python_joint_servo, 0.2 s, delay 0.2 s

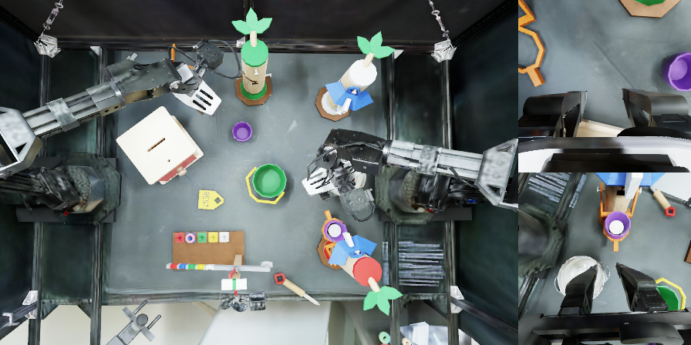R joints -18 0 34 26 81 -140, -14 -223 105, -52 -22 -82, -40 92 0, 35. L joints 34 9 12 1 58 -22, 231 127 105, 10 -13 -99, -58 -81 5, 36. Camera 2 -3 852, 6 -3 -100, 0 -100 3
right.servo_j([-0.321, -0.009, 0.585, 0.453, 1.417, -2.451])
right.gripper.move(0.035)
left.servo_j([0.598, 0.156, 0.215, 0.020, 1.009, -0.384])
left.gripper.move(0.036)

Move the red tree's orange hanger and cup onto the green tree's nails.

right.servo_j([-0.355, 0.189, 0.529, 0.626, 1.496, -2.525])
right.gripper.move(0.036)
left.servo_j([0.826, 0.211, 0.297, 0.037, 0.998, -0.538])
